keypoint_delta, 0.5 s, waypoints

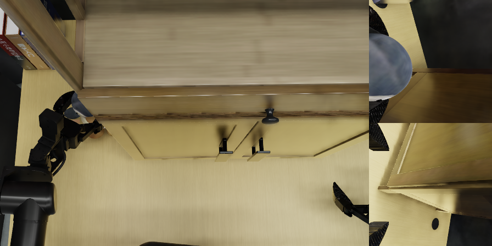R 434 1005 102, -33 58 75, 92 3 38, 105. L -263 1039 316, 38 44 82, 91 -1 -42, 90. Camera 1199, 0 97 23, 100 0 0

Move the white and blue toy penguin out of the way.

L496478502462497520536496485
